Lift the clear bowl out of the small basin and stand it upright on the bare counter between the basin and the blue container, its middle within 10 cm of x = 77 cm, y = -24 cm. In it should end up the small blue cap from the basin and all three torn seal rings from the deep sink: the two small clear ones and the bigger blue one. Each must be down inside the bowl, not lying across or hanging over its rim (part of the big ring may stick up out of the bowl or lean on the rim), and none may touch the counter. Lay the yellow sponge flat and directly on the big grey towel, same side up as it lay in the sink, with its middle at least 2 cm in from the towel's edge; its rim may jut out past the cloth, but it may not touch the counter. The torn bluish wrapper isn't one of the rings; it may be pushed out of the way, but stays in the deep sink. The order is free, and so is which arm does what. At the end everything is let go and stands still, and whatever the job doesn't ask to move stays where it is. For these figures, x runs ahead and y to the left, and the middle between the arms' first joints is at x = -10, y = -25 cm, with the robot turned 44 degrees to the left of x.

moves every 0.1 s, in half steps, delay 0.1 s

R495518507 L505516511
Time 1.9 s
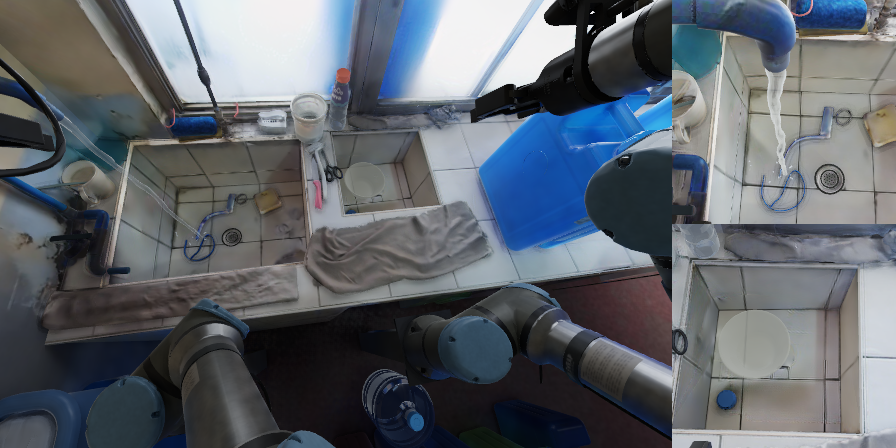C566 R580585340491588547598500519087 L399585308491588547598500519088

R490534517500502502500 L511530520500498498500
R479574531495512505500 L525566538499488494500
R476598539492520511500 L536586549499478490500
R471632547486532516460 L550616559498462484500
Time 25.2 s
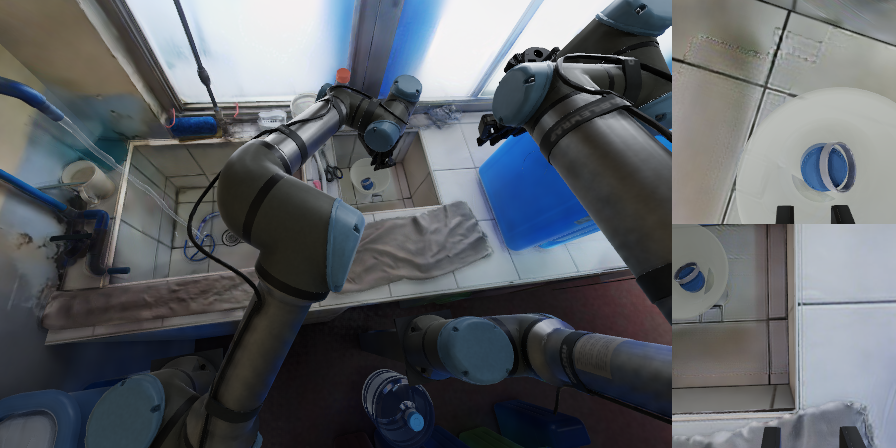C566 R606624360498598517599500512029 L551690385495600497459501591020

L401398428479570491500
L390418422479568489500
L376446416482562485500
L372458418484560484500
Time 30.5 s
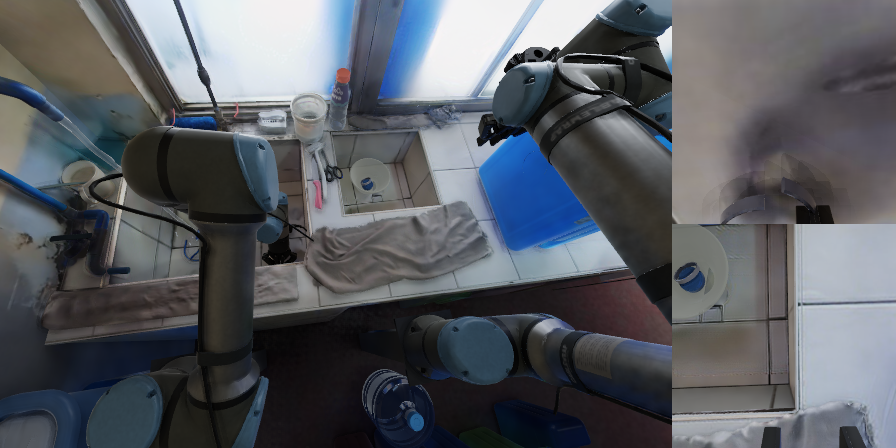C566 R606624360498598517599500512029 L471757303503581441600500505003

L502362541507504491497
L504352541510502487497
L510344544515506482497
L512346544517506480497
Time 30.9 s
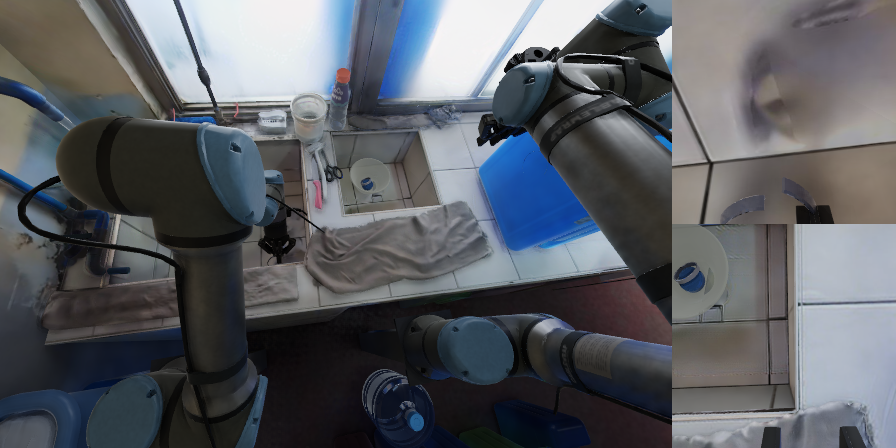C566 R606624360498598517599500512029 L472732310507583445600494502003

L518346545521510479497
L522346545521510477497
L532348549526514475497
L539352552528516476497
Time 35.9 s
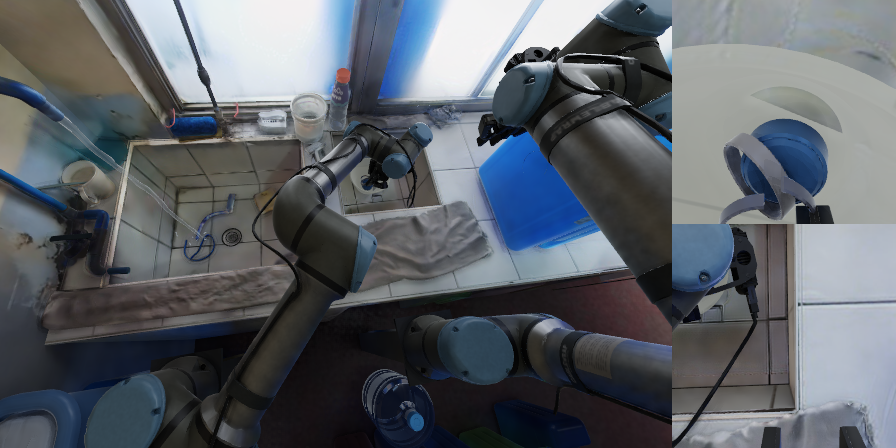C566 R606624360498598517599500512029 L553727389469595499533510406003

L500502500500500500511
L500500500500500500511
hold
L503482496
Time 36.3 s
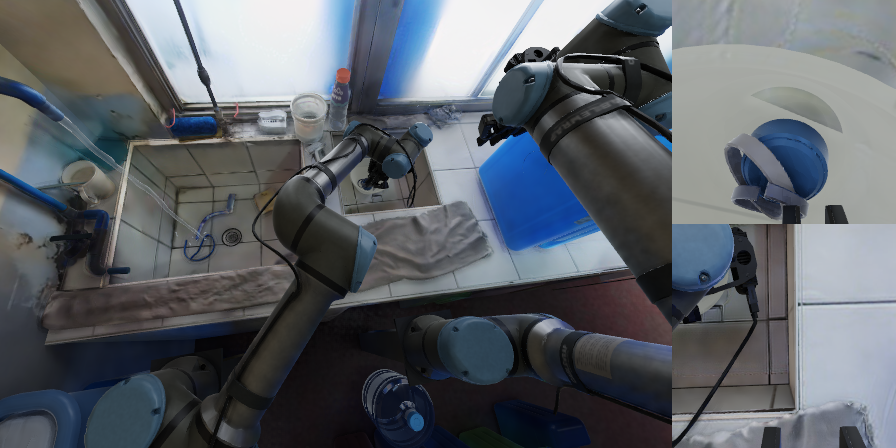C566 R606624360498598517599500512029 L553727389469595500533510406014

L505462495
L508420487
L508390483500496500500
L497362475500492498500
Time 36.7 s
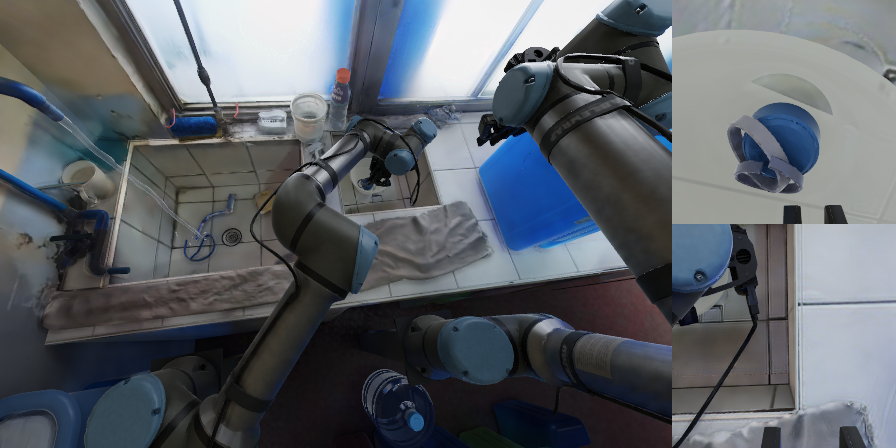C566 R606624360498598517599500512029 L553719388469595499533510406013

L486350470500486498500
L455352463502480498506
L433360460502474498506
L401384454502470498506
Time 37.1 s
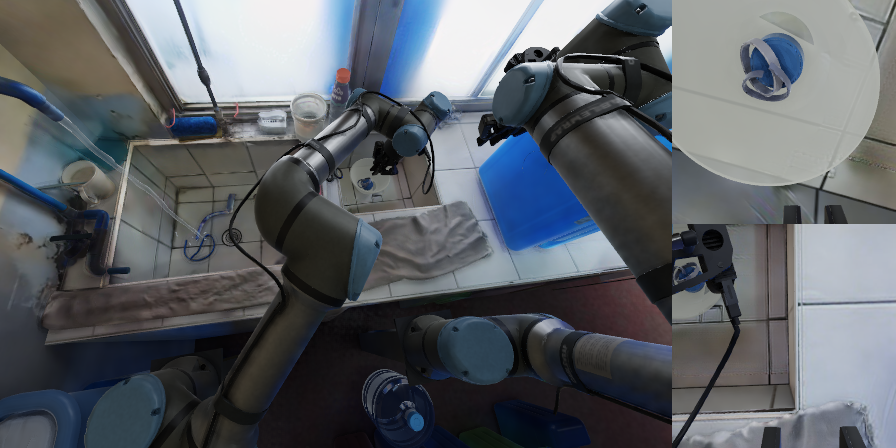C566 R606624360498598517599500512029 L549693382469595497541510410016

L386402452504468499500
L366430449504470503500
L360446448506470503500
L354464447505474505500
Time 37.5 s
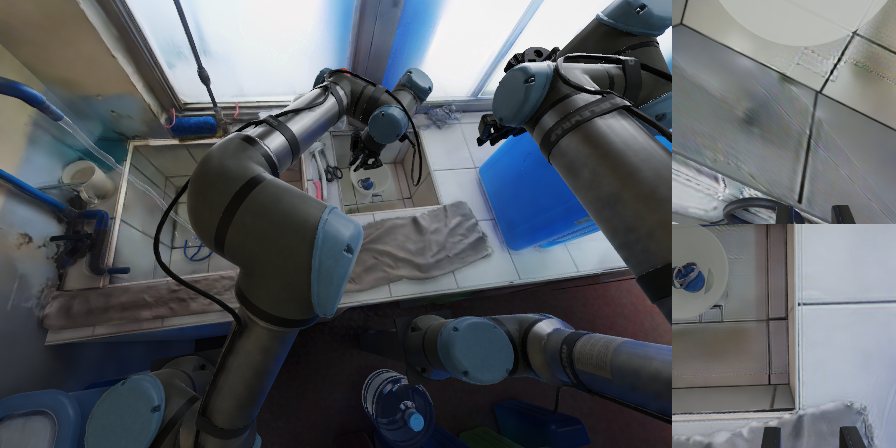C566 R606624360498598517599500512029 L528677373470595493558512419020

L352472445507474505500
L350486445505478507500
L350492445505478507500
L350504449505480507500
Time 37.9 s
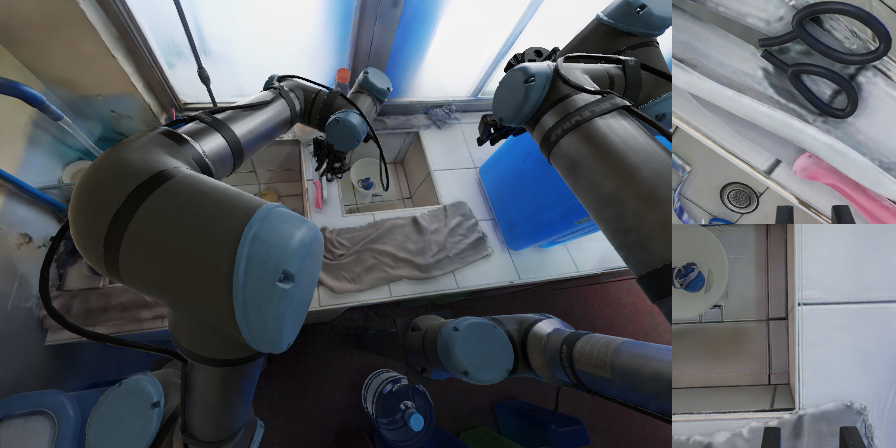C566 R606624360498598517599500512029 L501673363468594491569517430020

L350510449507478505500
L349520451505480505500
L349524453505480505500
L350534457501480504500
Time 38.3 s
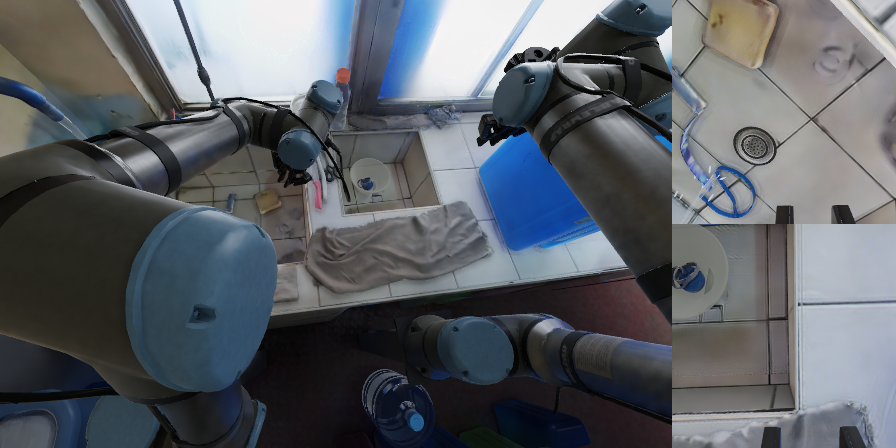C566 R606624360498598517599500512029 L473676353466593490577522440020

L352540459502478502500
L354552464500476502500
L355558468500476500500
L360570477496476499500
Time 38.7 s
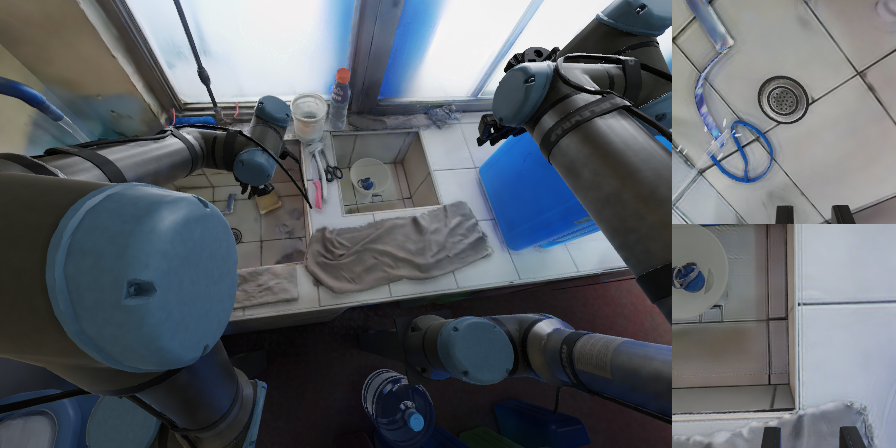C566 R606624360498598517599500512029 L446684346466593486584524451020

L364580479492474497500
L373594482490474497500
L377600483491474495500
L387612482491474495500
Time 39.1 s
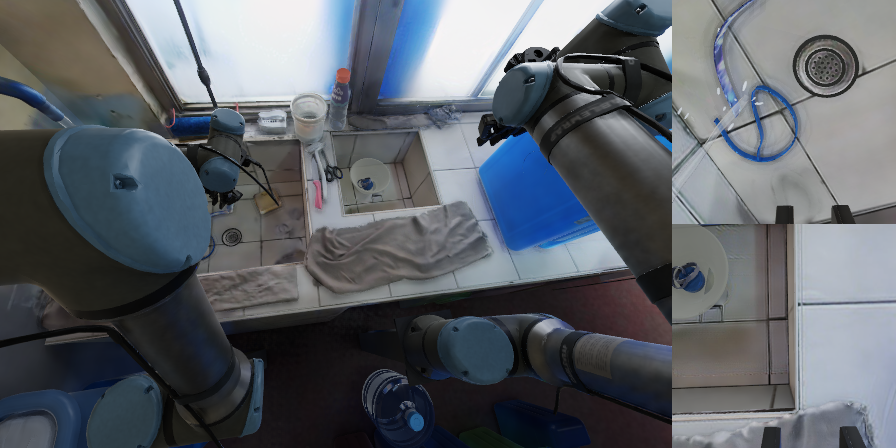C566 R606624360498598517599500512029 L422699343470593477591521464020

L393616483491474495500
L406626481490478497500
L412630478490480497500
L431630470492486497500
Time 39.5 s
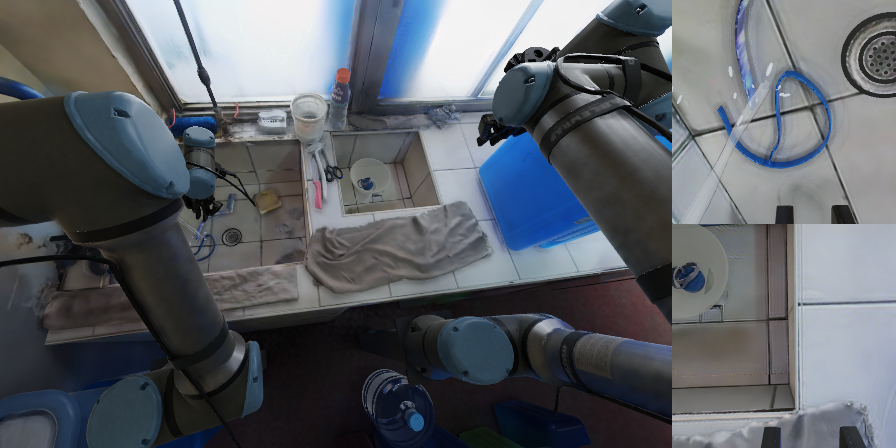C566 R606624360498598517599500512029 L403721340477592467596516478020

L442624468494488497500
L460606466496494497500
L468588469
L483558477
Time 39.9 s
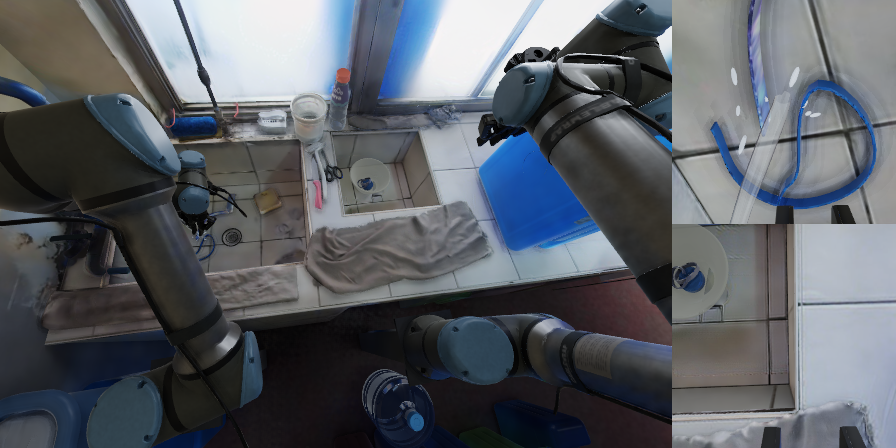C566 R606624360498598517599500512029 L393742334481591463598514483020

L491542481
L495520489
L497510494
hold
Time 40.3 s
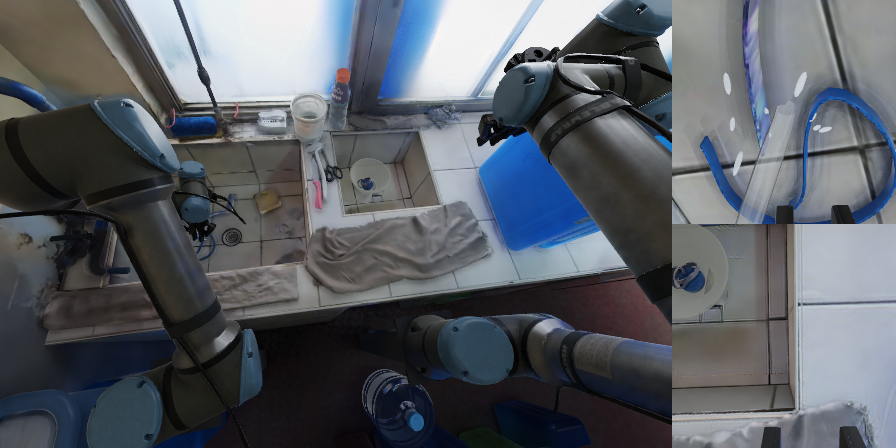C566 R606624360498598517599500512029 L391749332481591462598514483020

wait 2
L497516492
L494530485
L491546479
L489550476498500500500
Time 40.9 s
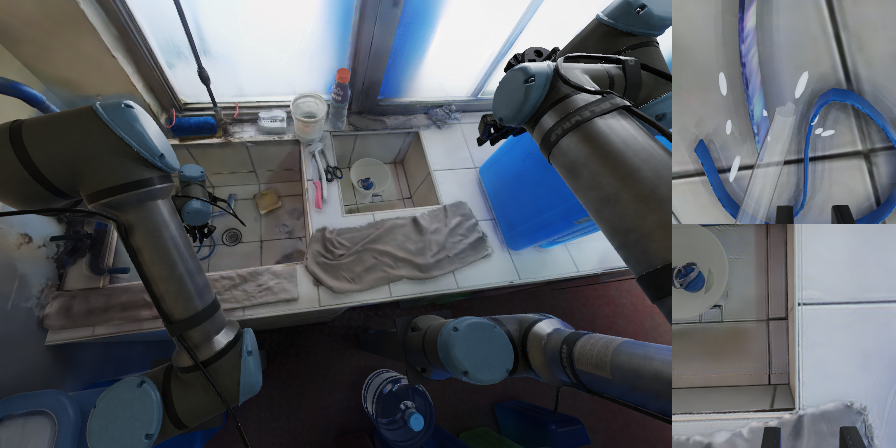C566 R606624360498598517599500512029 L390753330481591462598514484020

L493544481
L494532487
L495522493
L493520493
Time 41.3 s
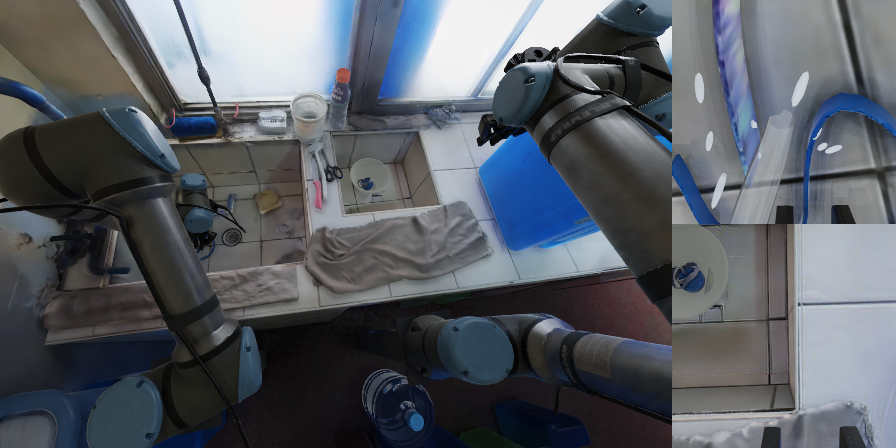C566 R606624360498598517599500512029 L389760327481590461598513483020

L496512497
L498504500
hold
hold
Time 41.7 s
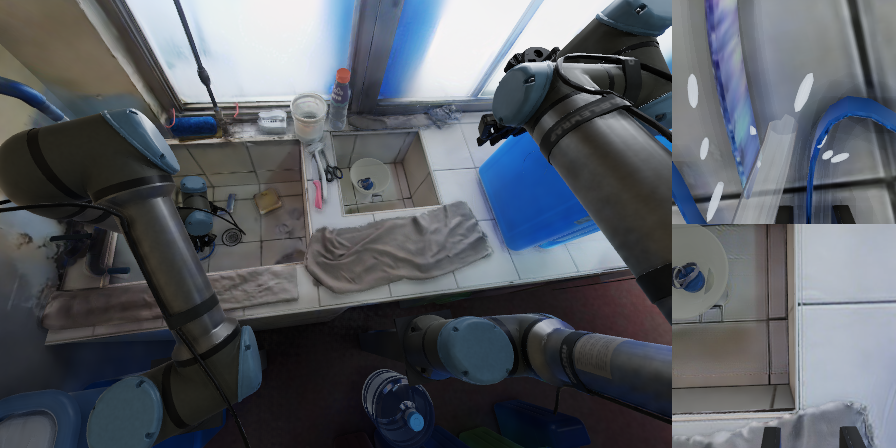C566 R606624360498598517599500512029 L388762326481590461598513483020

L500500502500502502480
L500500502500502502480
L500500502500500500481
hold
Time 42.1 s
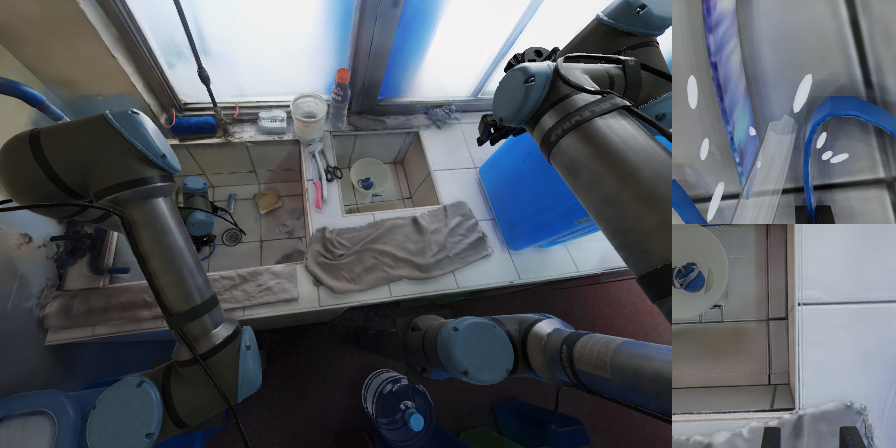C566 R606624360498598517599500512029 L388762326480590461597514483003

hold
hold
hold
L501480504
L503460508
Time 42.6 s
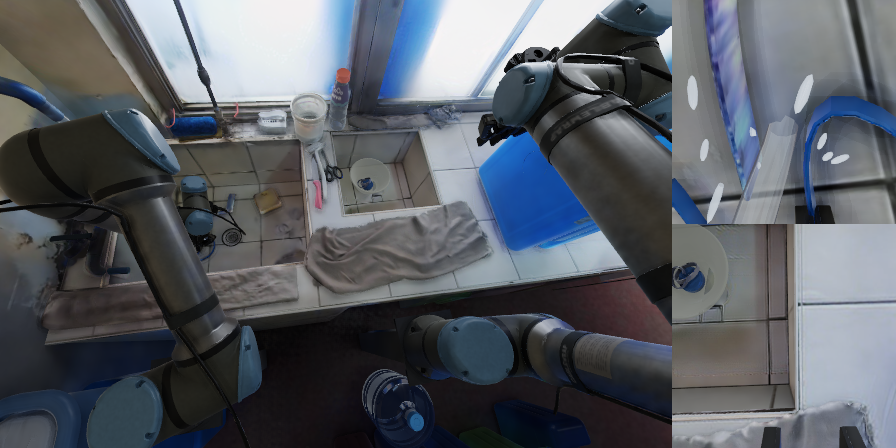C566 R606624360498598517599500512029 L388762326481590461598513483003

L514420516502502502497
L521396521
L536366529502508502497
L544356532502510502497
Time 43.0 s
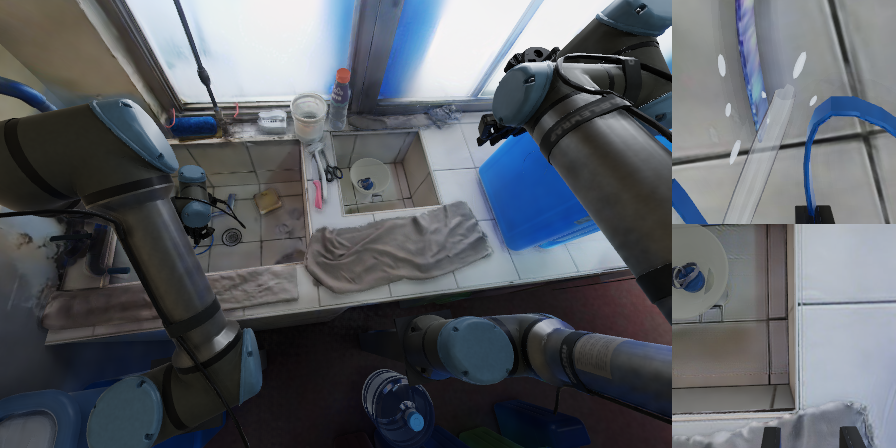C566 R606624360498598517599500512029 L391747329479590462597515482003

L562354535504514503497
L568360536504512503497
L584368536504516503497
L592372537503518505497
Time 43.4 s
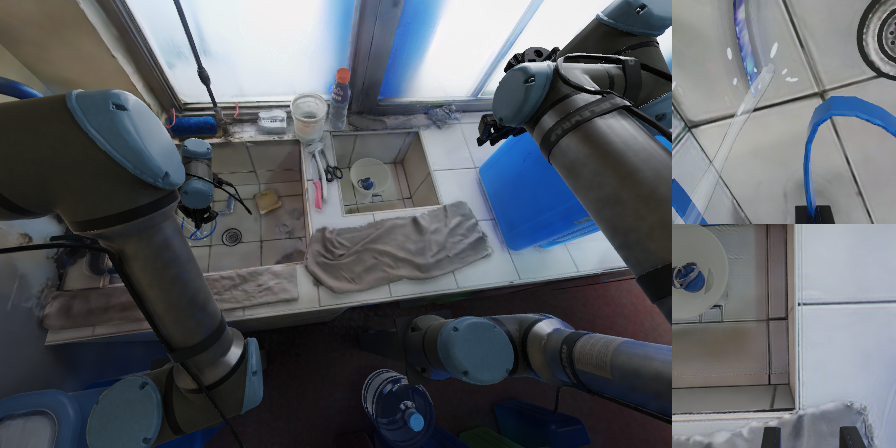C566 R606624360498598517599500512029 L402721336475591466595517474003

L604382539505520505497
L608388539505520505497
L618398538505520505497
L622402539503520505497
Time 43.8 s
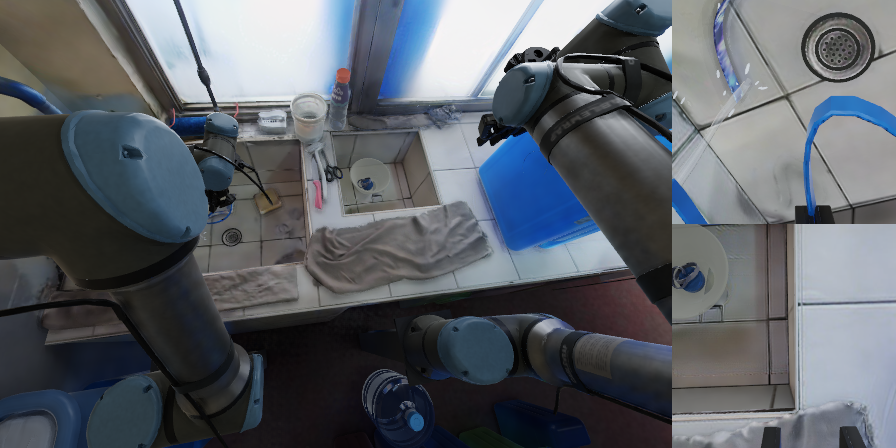C566 R606624360498598517599500512029 L421700343469591472591520463003

L630412538504520503497
L632418538504518501497
L638426537504518501497
L640430538502516500497
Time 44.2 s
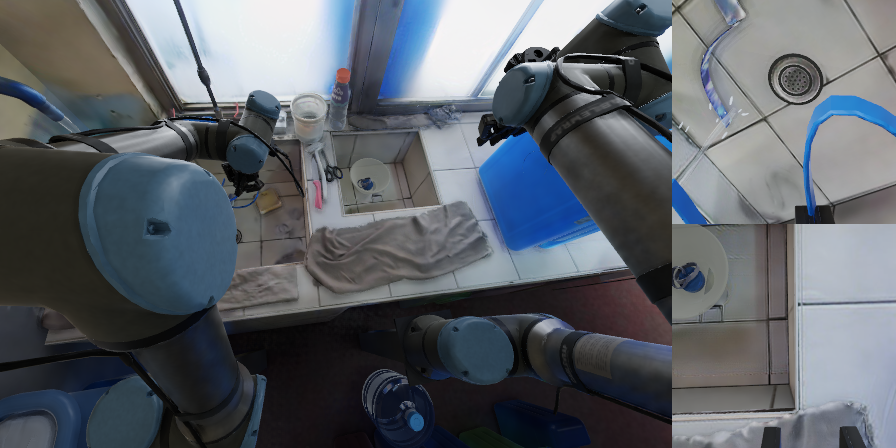C566 R606624360498598517599500512029 L445684350464591478585522453003

L644438538502518500497
L646446538502516498497
L648454539502516498497
L650458539503516496497
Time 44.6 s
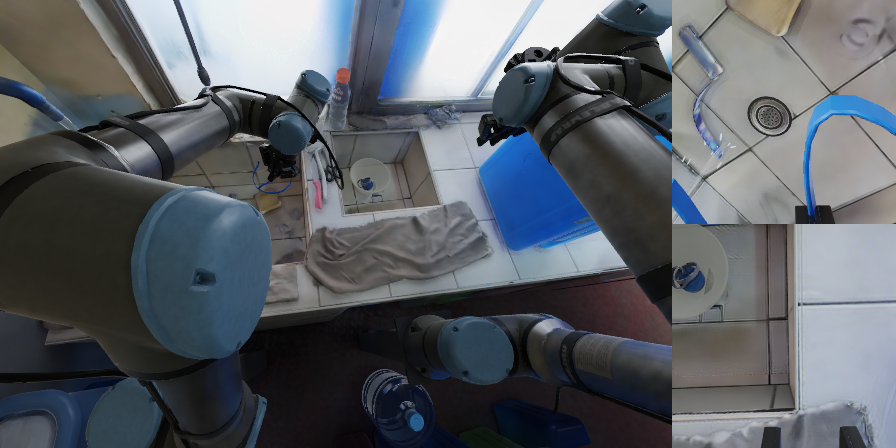C566 R606624360498598517599500512029 L471672357462591484580523444003

L650466539503516496497
L652470541503516496497
L653482545501518496497
L653490547501518496497
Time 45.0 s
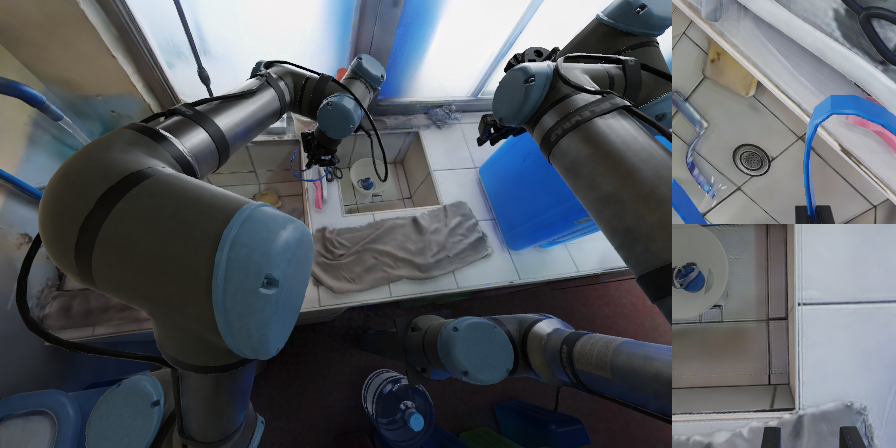C566 R606624360498598517599500512029 L499665365463592490574523436003

L650508551501520496497
L648516555503522494497
L641542562501526494497
L632558567501526494497
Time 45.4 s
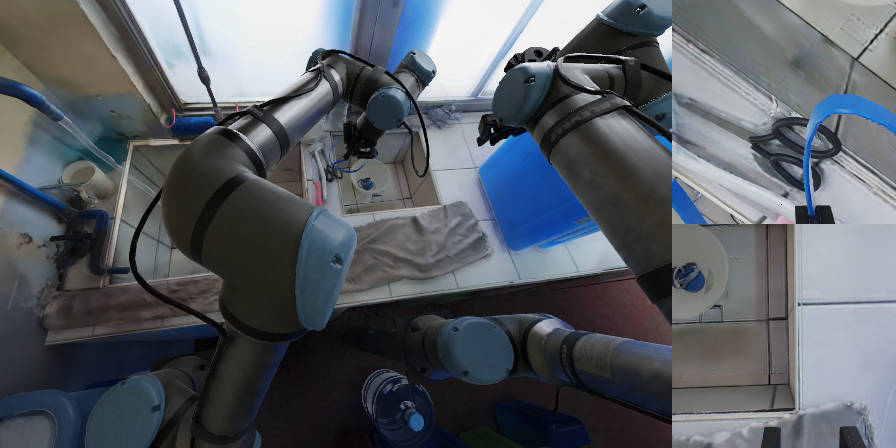C566 R606624360498598517599500512029 L527666375465594496565521427003

L612592568499526496497
L598608566501526494497
L571626554499524496497
L554626546501520496497
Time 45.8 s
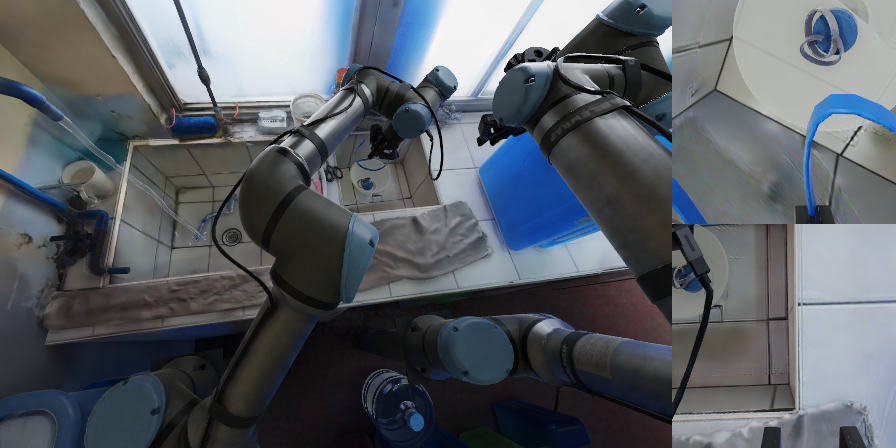C566 R606624360498598517599500512029 L547682387468595502553520418003

L528614530500512498497
L516600518500508500497
L505570507
L501552504
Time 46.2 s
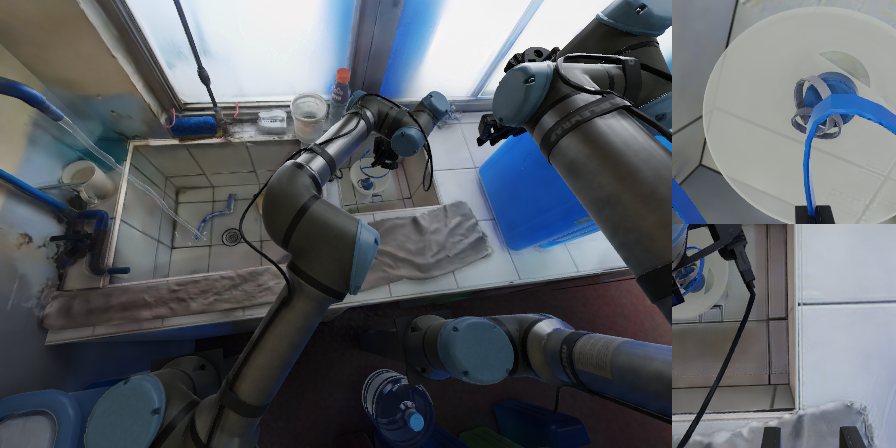C566 R606624360498598517599500512029 L553701393470595505547519414003

L500524500
L498512500
hold
hold
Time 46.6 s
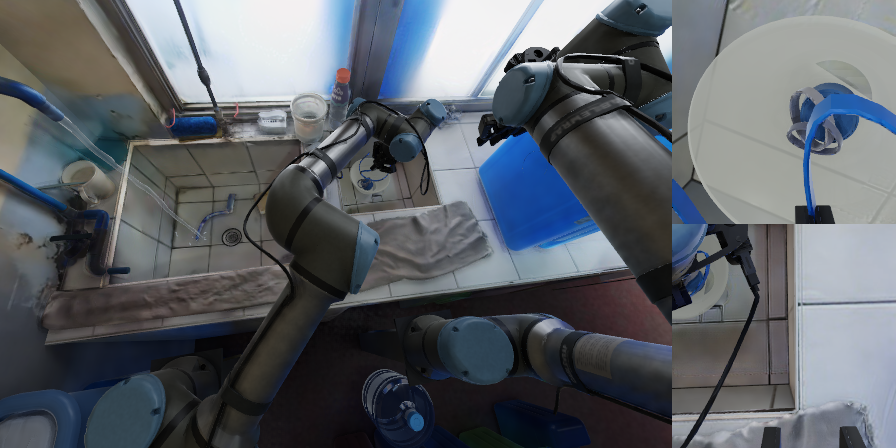C566 R606624360498598517599500512029 L553706393470595505546519413003

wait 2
L498516500498502500497
L498530500498506500497
L496558499498508502497
L496578499497510504497
L496580499498506502497
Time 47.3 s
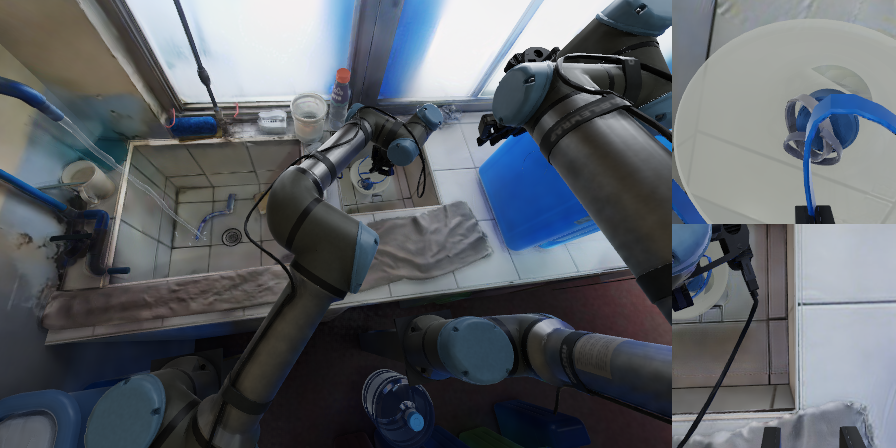C566 R606624360498598517599500512029 L553712393469595505543519412003

L500570500498504500497
L500550498
L498540498
L500518500
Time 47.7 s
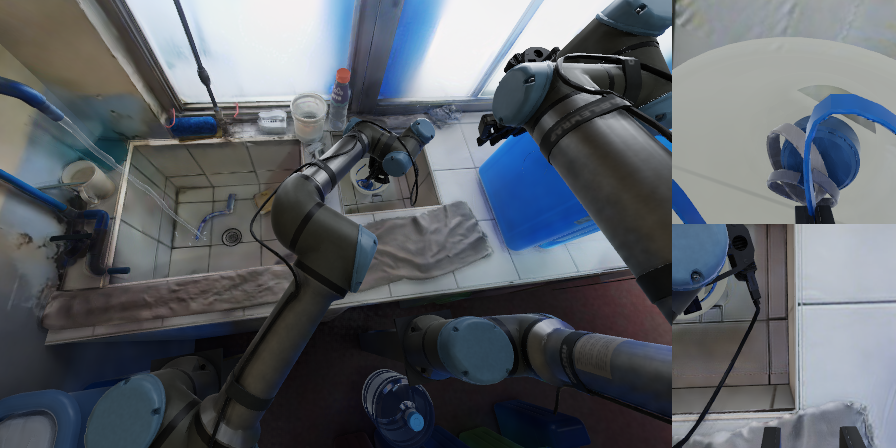C566 R606624360498598517599500512029 L553723393469595505541518410003

L498512500
L500504500
hold
hold
L500502500500500500514
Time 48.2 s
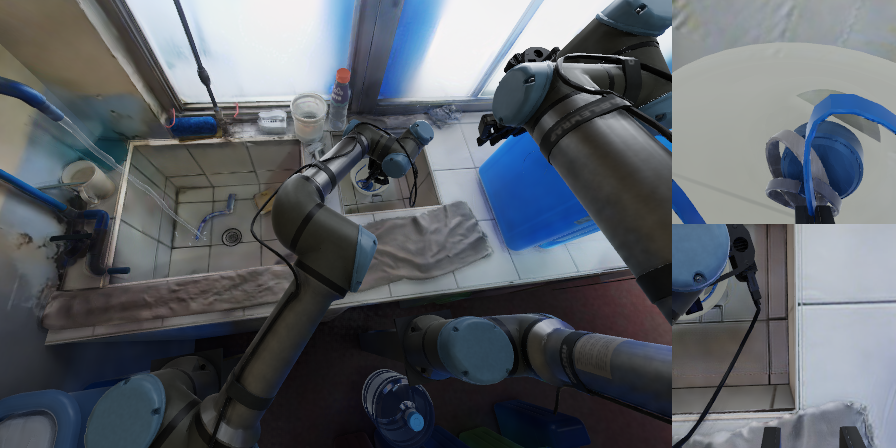C566 R606624360498598517599500512029 L553725393469595505541518410003

L500502500500500500511
L500502500500500500511
L500500500
L502480500
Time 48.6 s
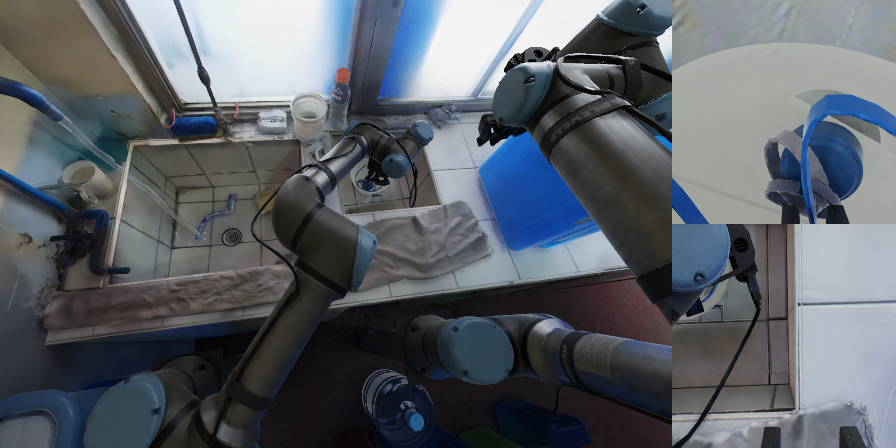C566 R606624360498598517599500512029 L552725393469595505541518410014

L504460499
L507416495504494499500
L507384493506488497500
L492356483513468494500
L479346477519456491500
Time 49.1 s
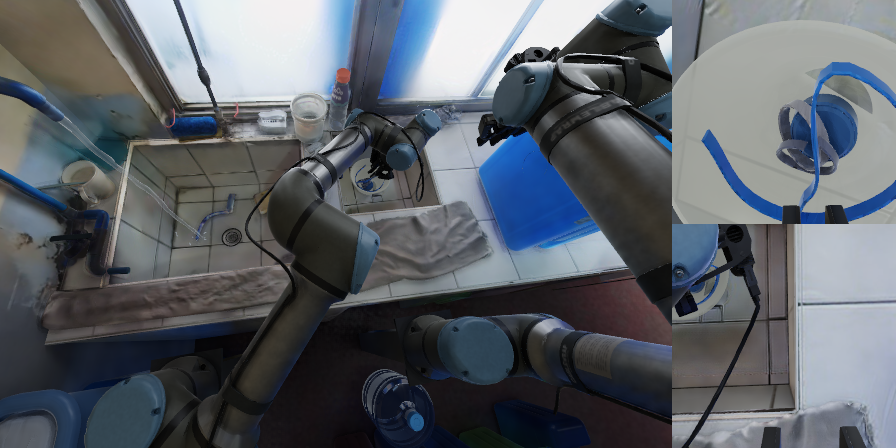C566 R606624360498598517599500512029 L553710392470595506546520413014

R485510504500502502500 L452350469528434486515
R472520510500506502500 L436360469533424482515
R445550519501522504500 L416386466533412478515
R432570523501538506500 L410404467531412478500
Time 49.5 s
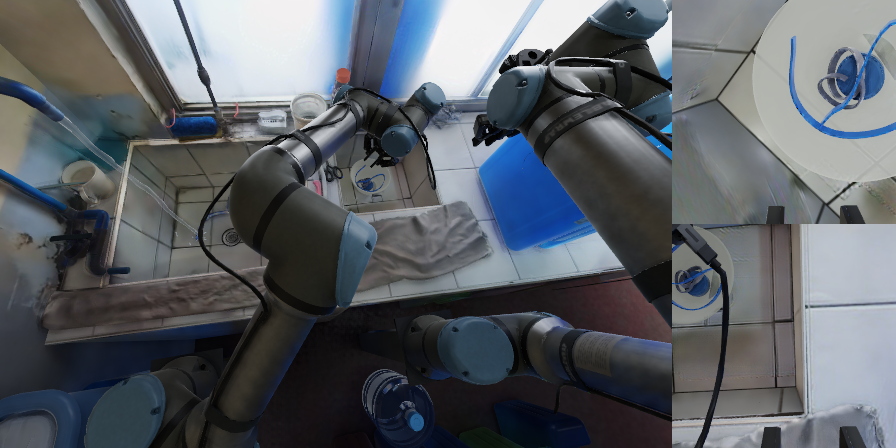C566 R602626361498598517600501509029 L544685386475596511578526444028

R416596527503564510500 L397424468530410476500
R411606530502578514500 L391434471530412476500
R409612530504588517500 L377452473528410476500
R413608528503588519500 L370464476524410475500
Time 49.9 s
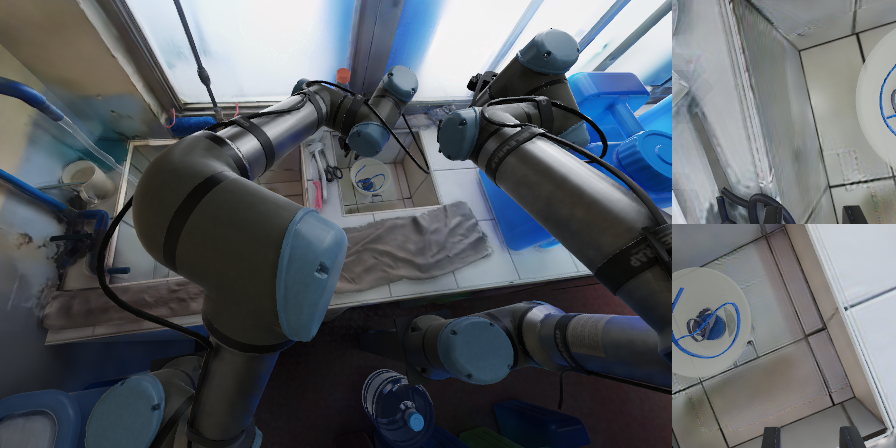C566 R587643366498598520595508469029 L525672381482597517598518500029

R416606527503590519500 L363486481522410473500
R416604527503590521500 L363500483522410471500
R416608527505588521500 L366528488520410470500
R418614527505588521500 L370544490518410470500
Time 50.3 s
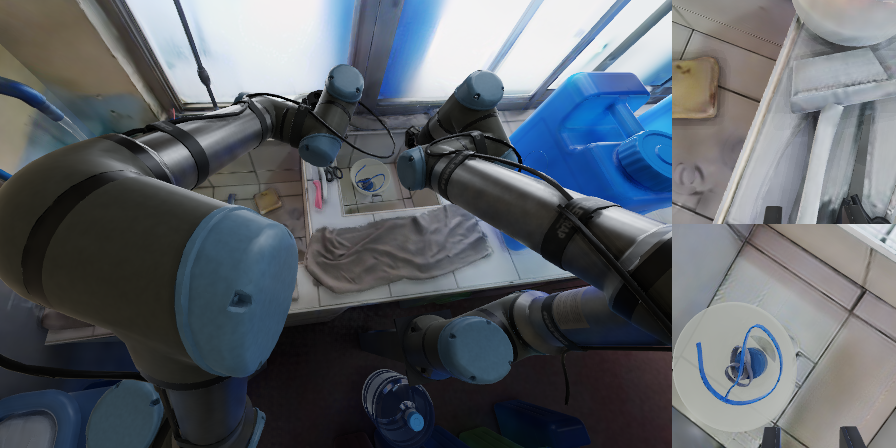C566 R572662371498597524561520423029 L500670377487597522583498556029

R426626524503578519500 L386572494516412470500
R432634521503570519500 L396586496517412468500
R452636514502550512500 L411612500515412466500
R464630509501536508500 L419630501511412465500
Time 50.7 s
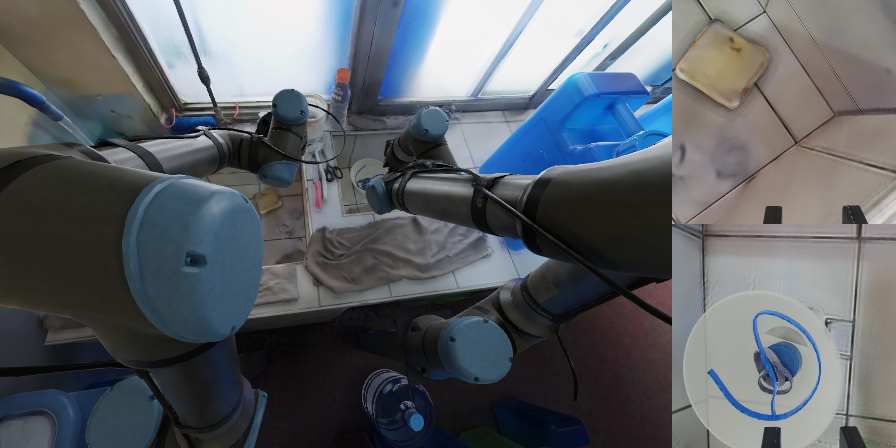C566 R559685376499596527516527405029 L480684377493596527537477590029

R483608506499518504500 L435644505509418467500
R490592503499510504500 L444650508508424469500
R496562499 L459654517508436473500
R498544498 L467656522506446475500
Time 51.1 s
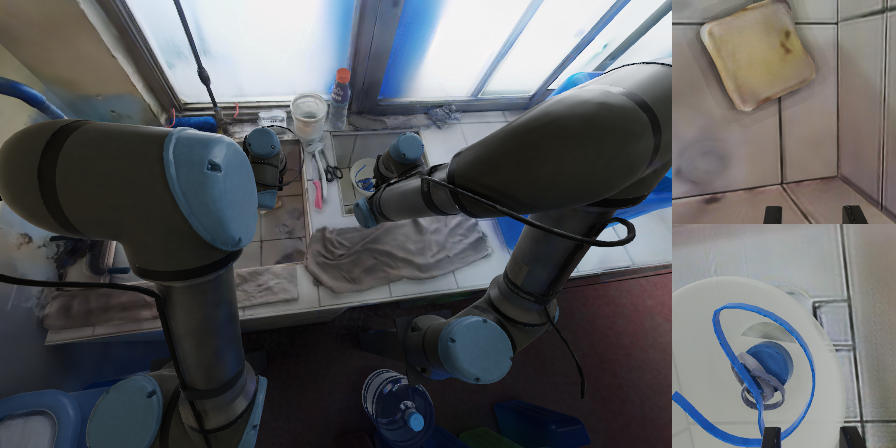C566 R555704377499596527503527404029 L468710378498595531483469594029

R500520498 L478648527502460482500
R500510500 L484640530502470486500
L492614529501482492500
L494596525501490494500
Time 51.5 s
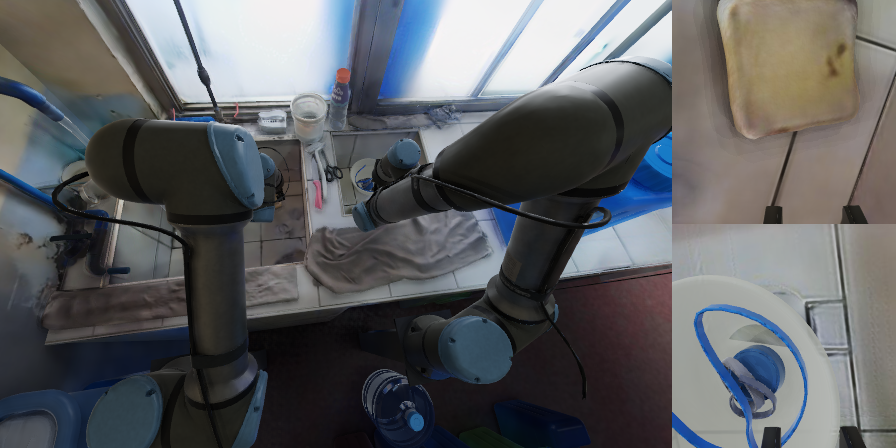C566 R555708377499596527502527404029 L464736383501594533457471585029

L499562520
L500546514
L501518506
L500508502
